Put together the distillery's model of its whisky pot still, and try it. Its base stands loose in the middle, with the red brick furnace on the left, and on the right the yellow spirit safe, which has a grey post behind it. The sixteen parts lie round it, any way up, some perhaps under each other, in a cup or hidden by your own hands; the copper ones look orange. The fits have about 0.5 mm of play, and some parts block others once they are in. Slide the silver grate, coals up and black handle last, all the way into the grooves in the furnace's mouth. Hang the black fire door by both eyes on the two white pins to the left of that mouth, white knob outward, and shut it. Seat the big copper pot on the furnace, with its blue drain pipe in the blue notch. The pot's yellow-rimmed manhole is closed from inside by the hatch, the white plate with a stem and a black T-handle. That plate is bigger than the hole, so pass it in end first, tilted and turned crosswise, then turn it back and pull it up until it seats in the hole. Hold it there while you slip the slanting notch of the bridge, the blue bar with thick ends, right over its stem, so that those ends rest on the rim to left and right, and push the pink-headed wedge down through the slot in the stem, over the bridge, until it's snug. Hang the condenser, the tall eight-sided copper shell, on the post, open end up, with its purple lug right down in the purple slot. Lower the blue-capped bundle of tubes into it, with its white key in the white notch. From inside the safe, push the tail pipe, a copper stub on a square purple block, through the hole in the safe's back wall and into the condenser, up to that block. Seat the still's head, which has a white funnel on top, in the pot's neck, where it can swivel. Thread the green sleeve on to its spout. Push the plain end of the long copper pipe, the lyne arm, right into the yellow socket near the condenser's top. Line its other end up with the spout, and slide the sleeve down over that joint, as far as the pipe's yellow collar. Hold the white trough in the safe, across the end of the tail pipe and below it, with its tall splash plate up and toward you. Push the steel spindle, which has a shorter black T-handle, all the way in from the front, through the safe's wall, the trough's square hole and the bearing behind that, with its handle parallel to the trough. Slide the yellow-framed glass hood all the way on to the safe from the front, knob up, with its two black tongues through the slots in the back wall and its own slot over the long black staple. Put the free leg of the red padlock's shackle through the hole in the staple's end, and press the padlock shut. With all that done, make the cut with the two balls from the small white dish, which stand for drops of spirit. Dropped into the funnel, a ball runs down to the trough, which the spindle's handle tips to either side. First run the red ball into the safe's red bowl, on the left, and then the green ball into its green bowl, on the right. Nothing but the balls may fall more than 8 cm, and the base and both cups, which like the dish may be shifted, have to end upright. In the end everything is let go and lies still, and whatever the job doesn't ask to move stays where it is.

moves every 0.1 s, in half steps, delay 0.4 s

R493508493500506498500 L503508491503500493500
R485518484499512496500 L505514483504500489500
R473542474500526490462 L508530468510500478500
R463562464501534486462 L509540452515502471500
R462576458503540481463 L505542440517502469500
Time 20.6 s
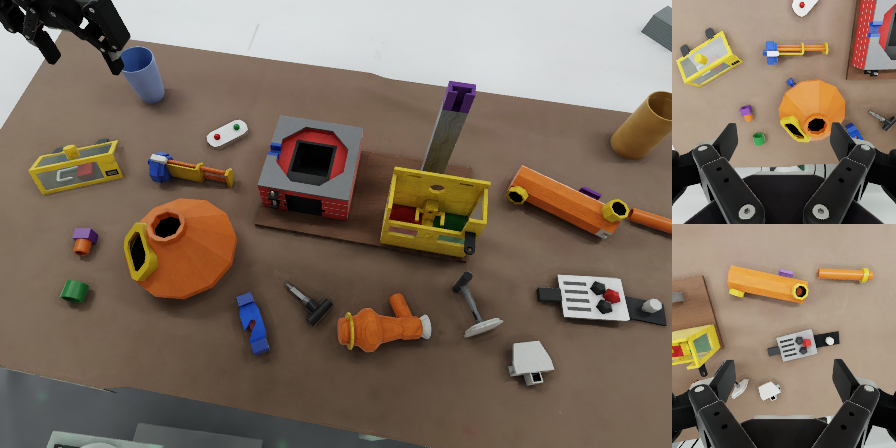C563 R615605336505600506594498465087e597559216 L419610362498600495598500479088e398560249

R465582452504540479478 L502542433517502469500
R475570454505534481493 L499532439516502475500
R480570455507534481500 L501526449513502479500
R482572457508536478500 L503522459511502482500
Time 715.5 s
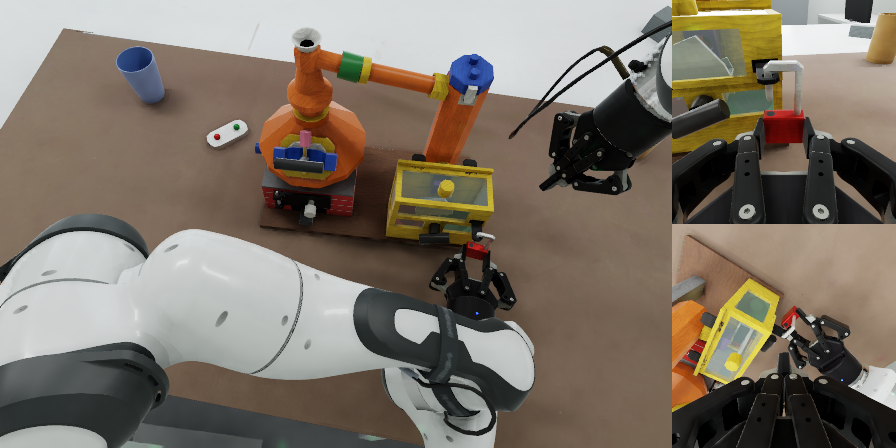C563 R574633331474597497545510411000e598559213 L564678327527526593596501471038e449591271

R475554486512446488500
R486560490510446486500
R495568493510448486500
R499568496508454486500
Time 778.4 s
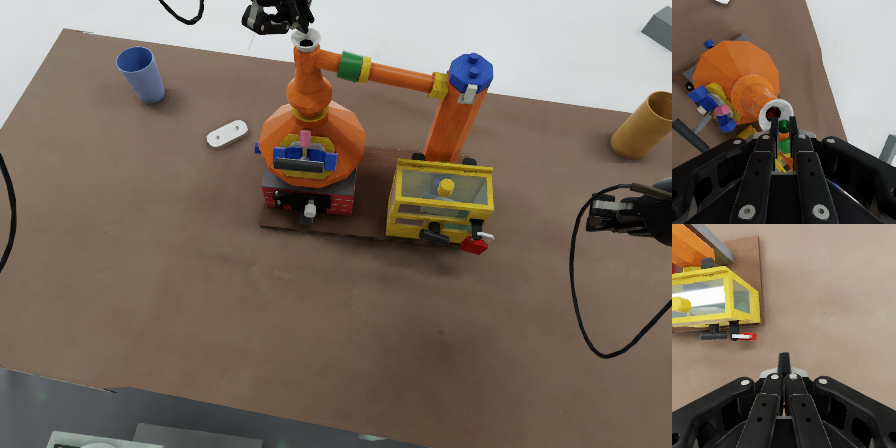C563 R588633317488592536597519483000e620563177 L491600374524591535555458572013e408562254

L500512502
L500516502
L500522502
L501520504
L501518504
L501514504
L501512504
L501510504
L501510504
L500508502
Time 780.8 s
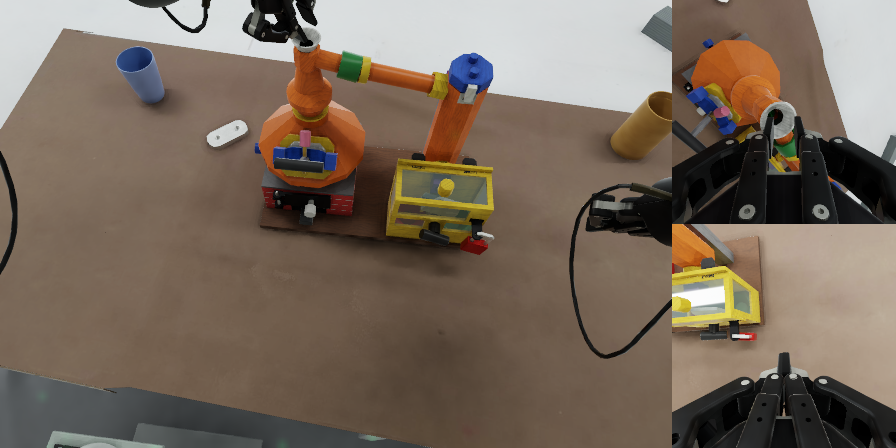C563 R588633317488592536597519483000e620563177 L491602374523591534555458572023e408562254

hold
hold
hold
hold
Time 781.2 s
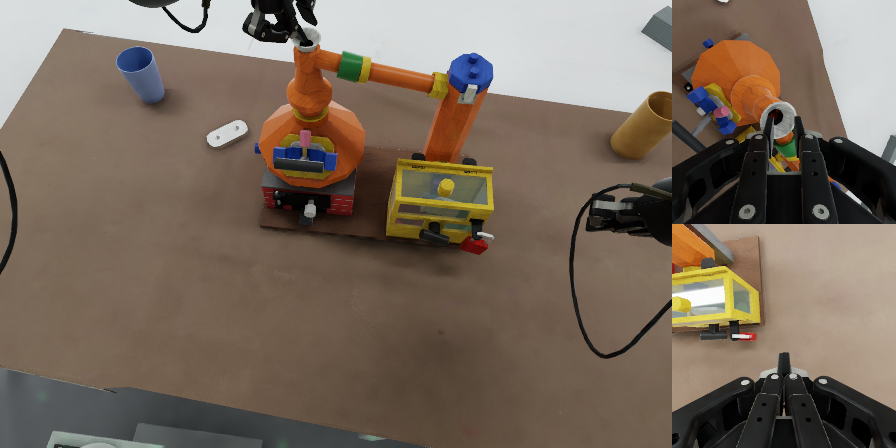C563 R588633317488592536597519483000e620563177 L491602374523591534555458572023e408562254

hold
hold
hold
hold
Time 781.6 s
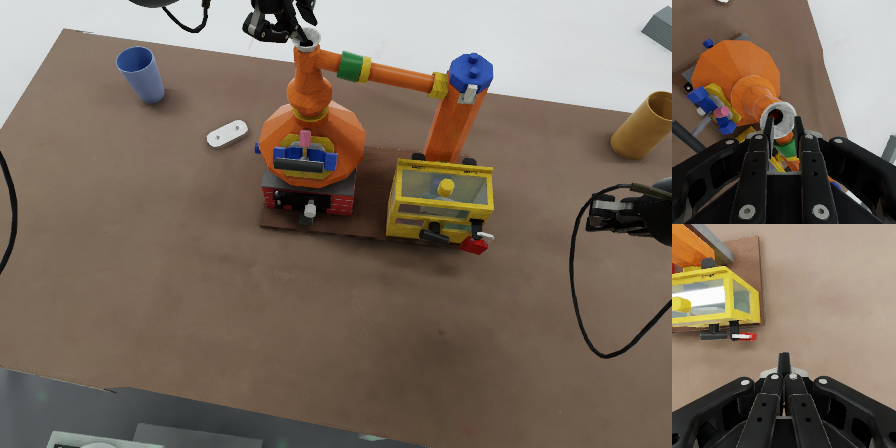C563 R588633317488592536597519483000e620563177 L491602374523591534555458572023e408562254

hold
hold
hold
hold
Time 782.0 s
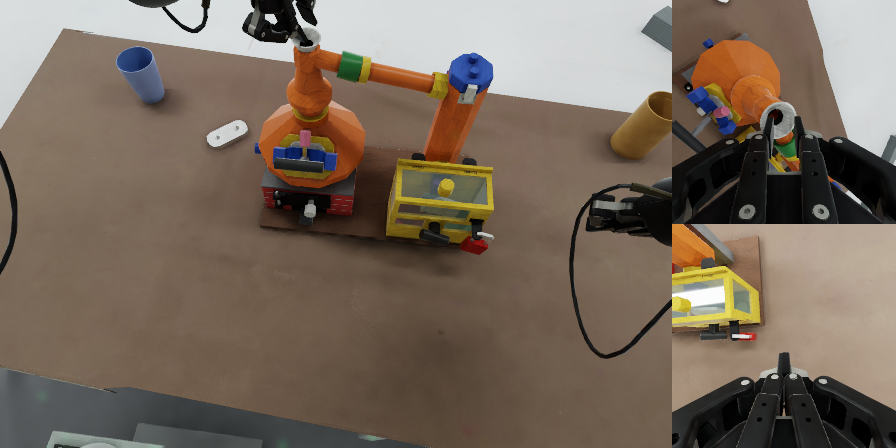C563 R588633317488592536597519483000e620563177 L491602374523591534555458572023e408562254

hold
hold
hold
hold
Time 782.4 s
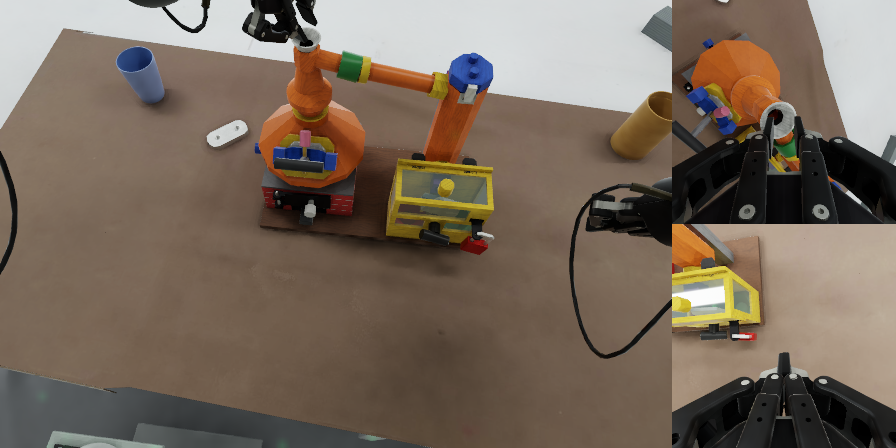C563 R588633317488592536597519483000e620563177 L491602374523591534555458572023e408562254

hold
hold
hold
hold
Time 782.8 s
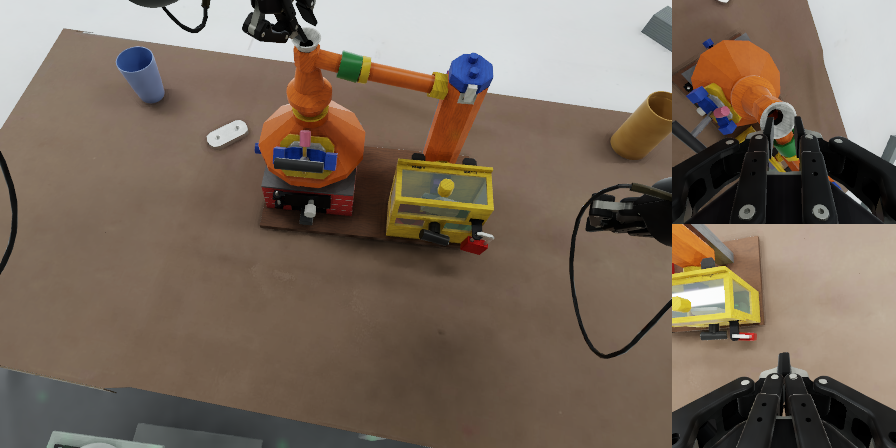C563 R588633317488592536597519483000e620563177 L491602374523591534555458572023e408562254

hold
hold
hold
R500500500500500500540 L497490496
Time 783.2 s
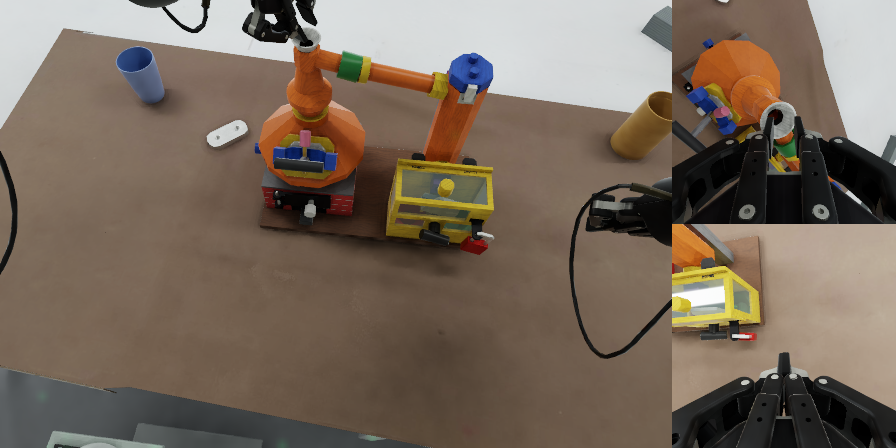C563 R588633317488592536597519483000e620563177 L491602374523591534555458572023e408562254

R500500500500500500540 L495480493
R500500500500500500540 L489458484
R500500500500500500540 L482440477
R500500500500500500540 L461428462500500500540
R500500500500500500540 L445422453498500500540
R500500500500500500538 L449440456498500500540
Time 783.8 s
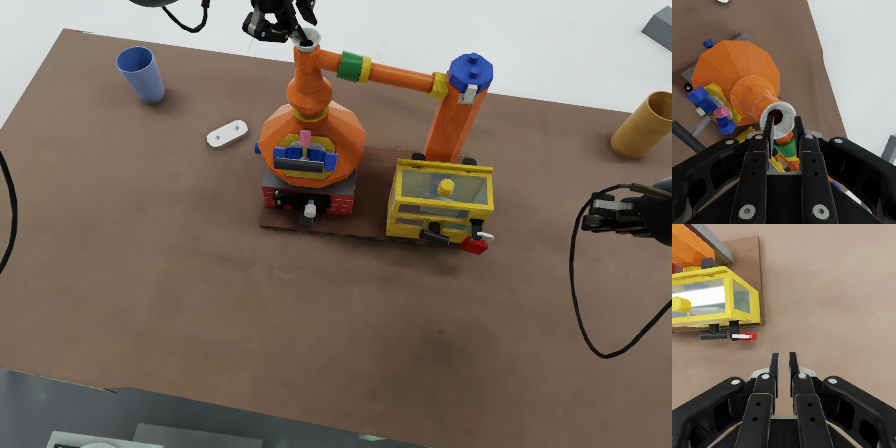C563 R588633317488592536597519483018e620563177 L491602374524591535555458572023e408562254

R500500500500500500525 L436454453498502500540
R500500500500500500513 L426470450498504498539
L418480450496504499527
L406490442496506499515
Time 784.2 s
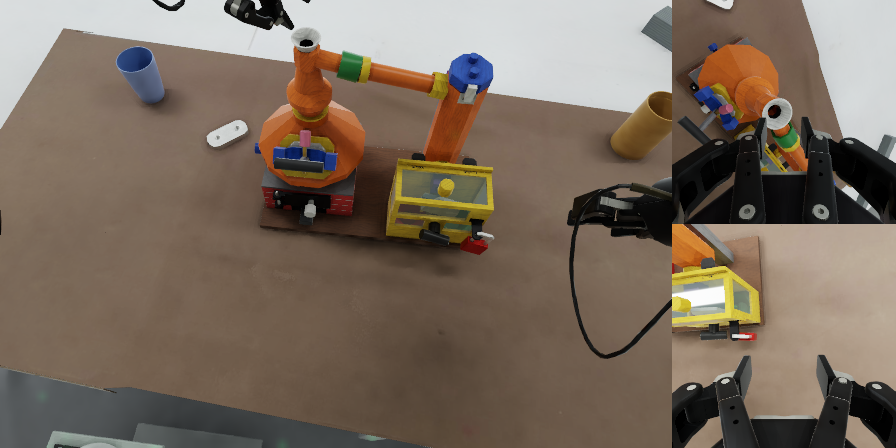C563 R588633317488592536597519483068e620563177 L488593372523590536554457573042e407561251

L401494437496506499500
L403498434495506497500
L402502432495506497500
L409506433495506497500
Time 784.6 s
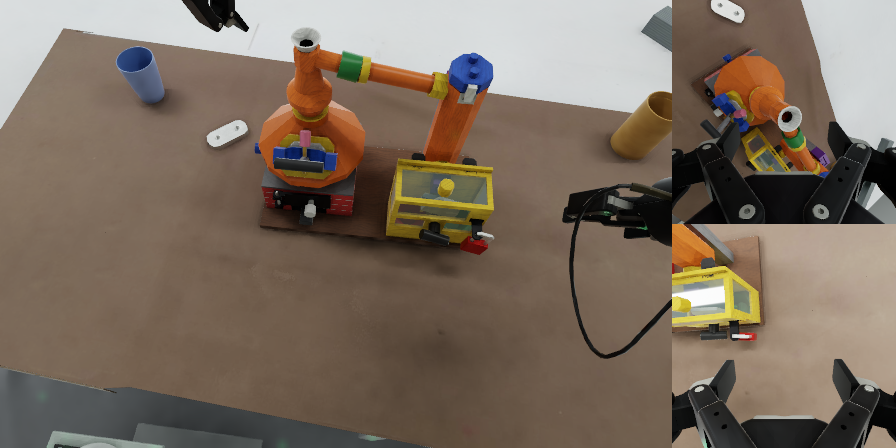C563 R588633317488592536597519483087e620563177 L478588369522590537553457573086e403560245

L419508437495508497500
L446506447497508494500
L457508453497508494500
L464510458497508494500
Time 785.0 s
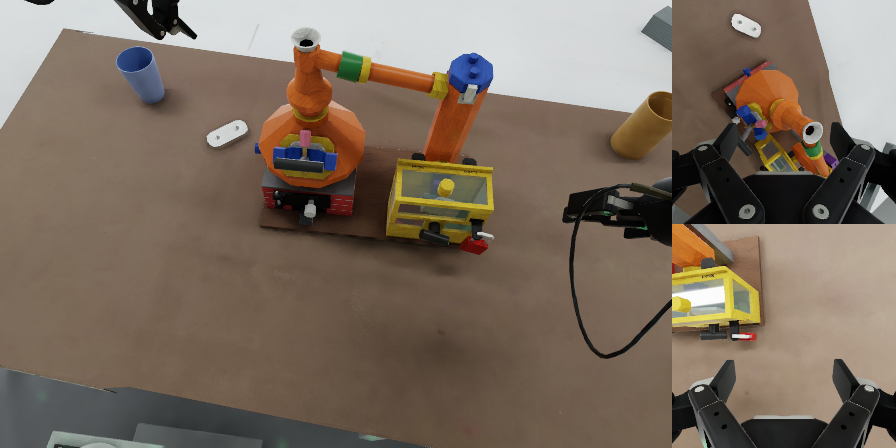C563 R588633317488592536597519483087e620563177 L466587365521591537553458573087e398559238

L467510461497506494500
L469508465497506494500
L474504468499506494500
L482500471499508492500
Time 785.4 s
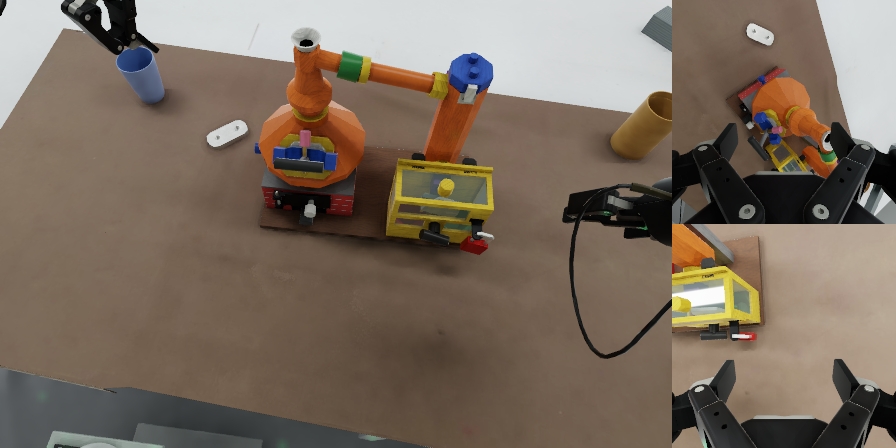C563 R588633317488592536597519483087e620563177 L455588359520591536554459574087e394559230

L485500472499508492500
L485502472499508492500
L485504472499508494500
L483504473501508494500
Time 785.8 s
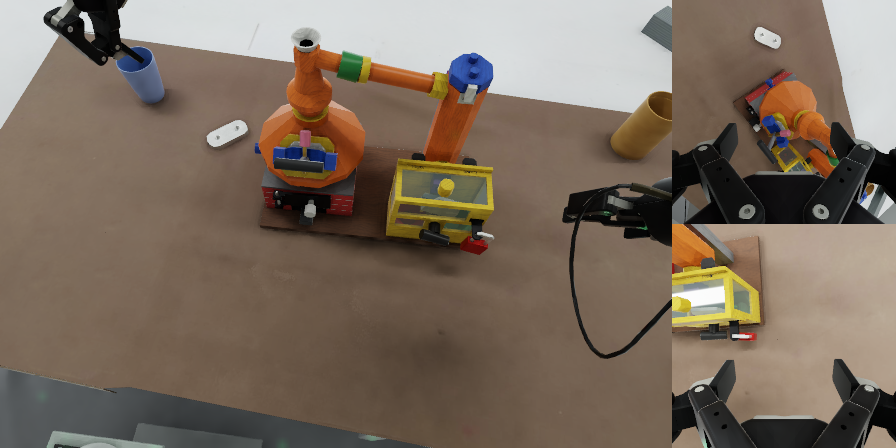C563 R588633317489592536597519483087e620563177 L451590357520591536553460574087e392559227

L487502474501506494500
L492498477501506492500
L496496478501506492500
L499496482501508492500
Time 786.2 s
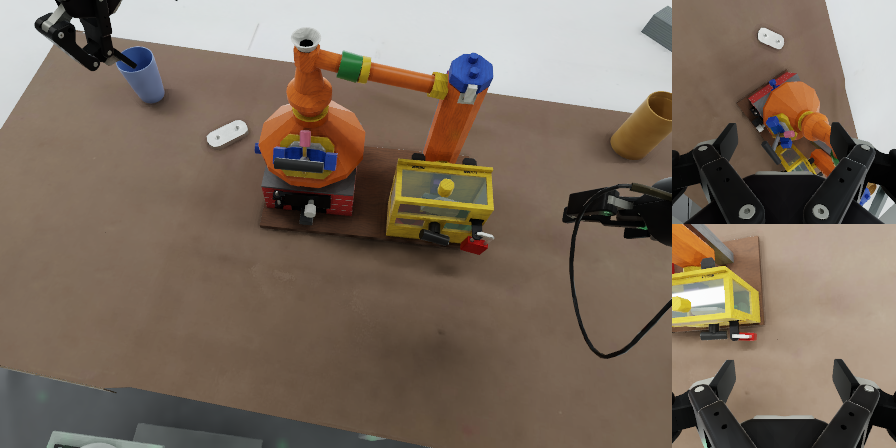C563 R588633317489592536597519483087e620563177 L449591356520592535554460574087e391559225

L499494482501508494500
L499494482501508494500
L497494484501506494500
L497496486
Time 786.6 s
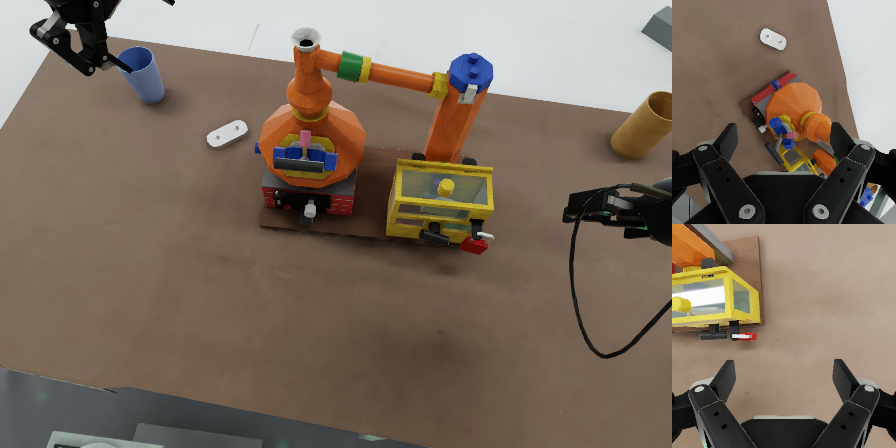C563 R588633317489592536597519483087e620563177 L448591355520591535554460574087e390560224

L501498492
L504502497
L506502501
L507502503
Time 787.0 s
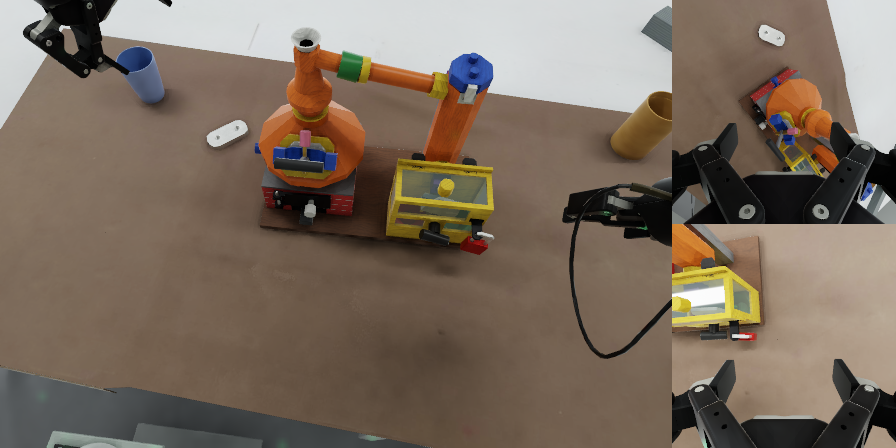C563 R588633317489592536597519483087e620563177 L447591354523591535555458573087e390560223

L505500503
L503500504
L501500506
L501500506
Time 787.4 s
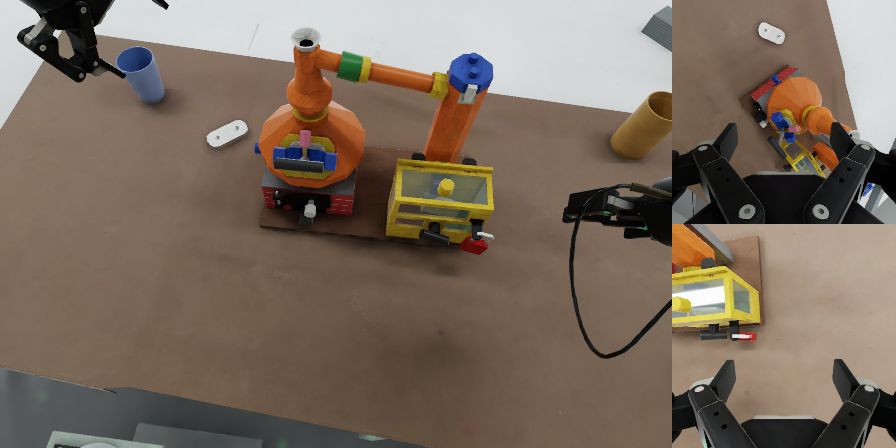C563 R588633317489592536597519483087e620563177 L447591353524591535555458572087e389560221

L501500506
L501500504
L501500504
L501500504
L501500504
L501500504
L501500504
L501498504
L501498504
L501496504
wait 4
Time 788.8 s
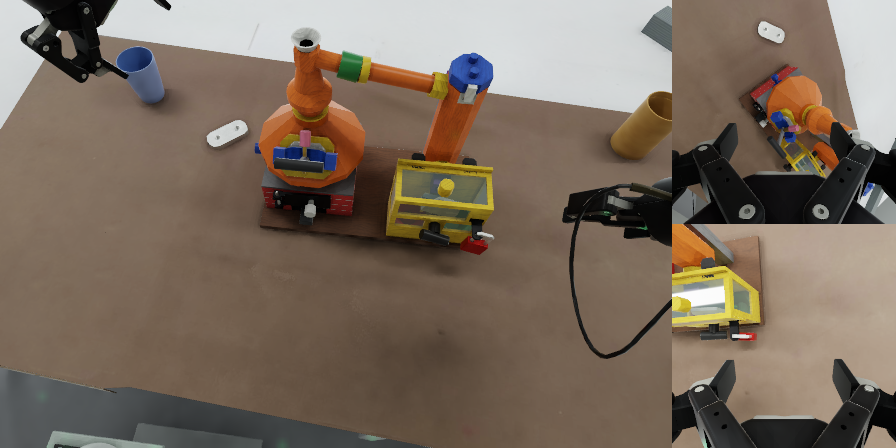C563 R588633317489592536597519483087e620563177 L448591353524591535555458572087e389560221

hold
hold
hold
hold
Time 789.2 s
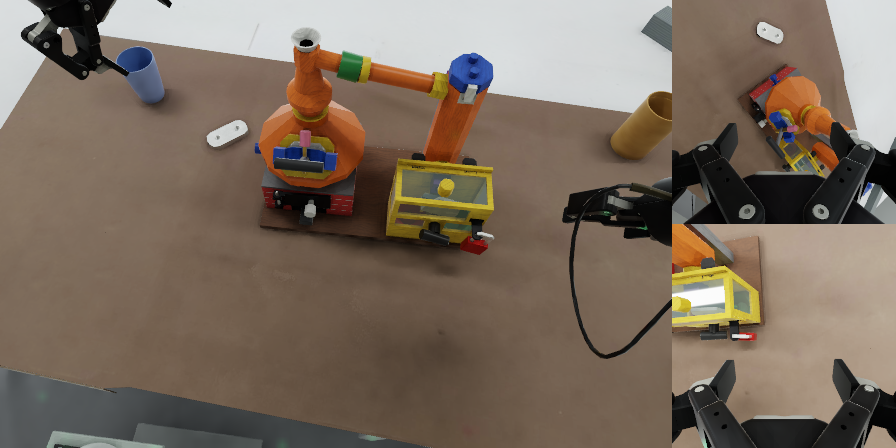C563 R588633317489592536597519483087e620563177 L448591354524590535555457572087e389560222

hold
hold
hold
hold
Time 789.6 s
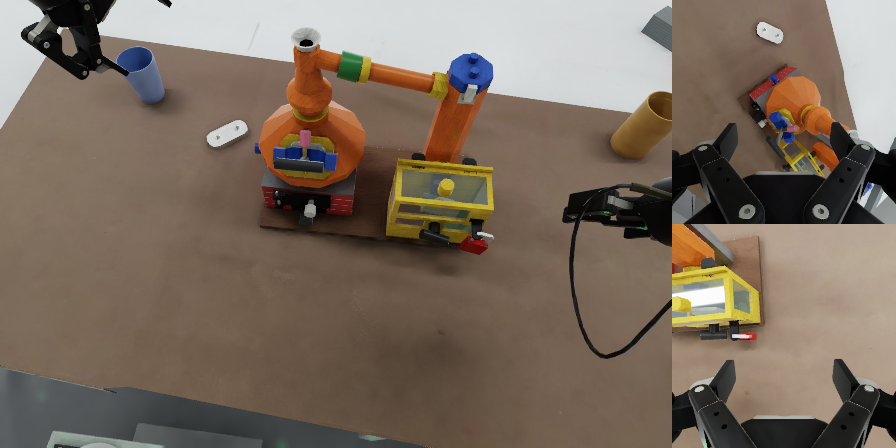C563 R588633317489592536597519483087e620563177 L448591354524590535555457572087e389560222

hold
hold
hold
hold
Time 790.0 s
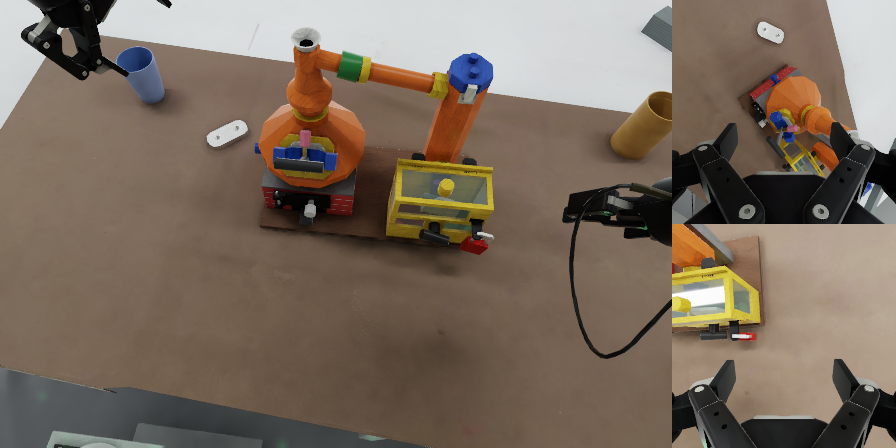C563 R588633317489592536597519483087e620563177 L448591353524591535555458572087e389560222

done
